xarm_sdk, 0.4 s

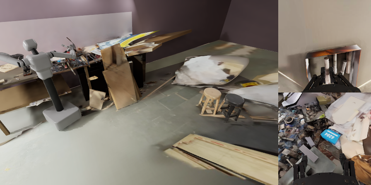R 359 -543 144, 72 40 -57, 48 -88 -1, 72. L 324 124 25, 1 1 -100, 36 93 1, 10. Camera -2399 723 1097, 49 -66 -57, -80 -60 0
right.set_servo_cartesian([359.0, -542.8, 144.1, -178.7, -55.6, 27.7])
right.set_gripper_position(849)
left.set_servo_cartesian([323.8, 123.6, 24.9, 179.2, 0.1, 159.1])
left.set_gripper_position(112)

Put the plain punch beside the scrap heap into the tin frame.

right.set_gripper_position(850)
left.set_servo_cartesian([319.9, 127.2, 10.7, 179.3, -0.1, 159.1])
left.set_gripper_position(0)
